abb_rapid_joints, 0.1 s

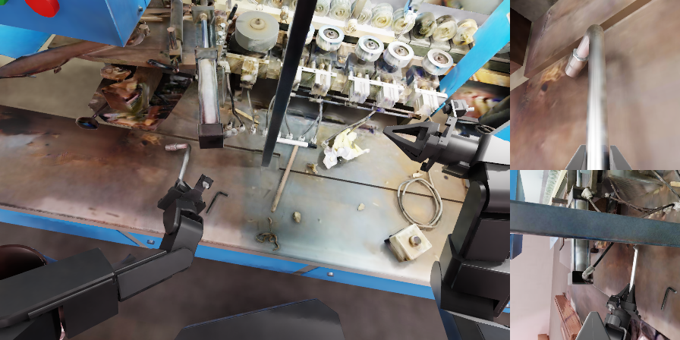R joints -34 34 -8 -113 -98 -59 67, 474 -266 350, 65 70 -28, -4 -33 -94, 0. L joints 59 -32 -104 90 30 53 -41, 545 169 69, 89 6 -46, -29 -71 -64, 14. Camera 230 88 766, 42 -16 -89, -18 -98 9
T_ROB_R: MoveAbsJ [-34.0,34.2,-7.7,-113.5,-97.9,-58.8,67.2], vmax, fine, tool0;
T_ROB_R: g_MoveTo 0.0;
T_ROB_L: MoveAbsJ [59.0,-32.2,-104.3,90.1,30.1,52.6,-41.5], vmax, fine, tool0;
T_ROB_L: g_MoveTo 13.7;

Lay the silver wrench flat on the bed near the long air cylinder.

T_ROB_L: MoveAbsJ [58.3,-31.7,-104.2,89.2,30.7,52.5,-40.9], vmax, fine, tool0;
T_ROB_L: g_MoveTo 0.0;
